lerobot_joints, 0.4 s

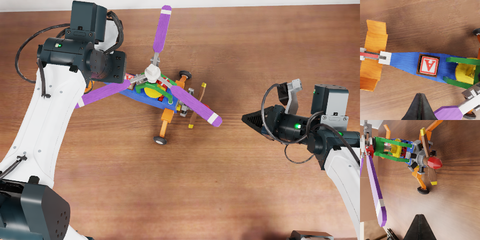R joints -5 75 42 -23 -52 26, 301 -140 173, 42 76 -49, 0 -54 -84, 0. L joints -10 100 94 -57 0 0, 420 173 217, 43 -8 -90, -18 -98 0, 0. Camera 24 20 904, 36 0 -93, -3 -100 -1
{"right_j1.pos": -5.2, "right_j2.pos": 74.5, "right_j3.pos": 42.3, "right_j4.pos": -22.5, "right_j5.pos": -52.4, "right_j6.pos": 26.3, "right_grip.pos": 0, "left_j1.pos": -10.4, "left_j2.pos": 100.3, "left_j3.pos": 94.3, "left_j4.pos": -57.4, "left_j5.pos": -0.4, "left_j6.pos": 0.4, "left_grip.pos": 0}

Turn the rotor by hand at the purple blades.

{"right_j1.pos": -5.2, "right_j2.pos": 74.5, "right_j3.pos": 42.3, "right_j4.pos": -22.5, "right_j5.pos": -52.4, "right_j6.pos": 26.3, "right_grip.pos": 0, "left_j1.pos": -11.3, "left_j2.pos": 96.2, "left_j3.pos": 81.7, "left_j4.pos": -50.0, "left_j5.pos": -0.6, "left_j6.pos": 0.1, "left_grip.pos": 0}
